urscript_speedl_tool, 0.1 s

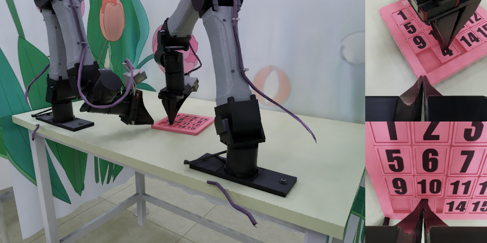R -32 271 884, 5 99 10, 89 0 -45, 0. L -98 268 869, 80 24 54, 56 2 -83, 0. Camera 295, 0 30 95, 100 0 0

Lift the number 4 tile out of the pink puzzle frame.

speedl(in_tool([0.001, -0.021, 0.002, 0.00, 0.00, 0.00]), a=5) # right
rq_move(255) # right
speedl(in_tool([0.000, 0.000, 0.000, 0.00, 0.00, 0.00]), a=5) # left
rq_move(255) # left
